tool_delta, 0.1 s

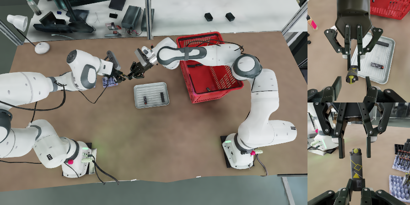R -168 939 601, -78 49 -38, -44 0 90, 19. L -208 895 579, 48 85 23, 45 -1 -89, 46. Camera 1166, -1 91 41, 100 1 0

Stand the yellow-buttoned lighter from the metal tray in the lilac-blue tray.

R500500500500500500481 L506499500500501501499
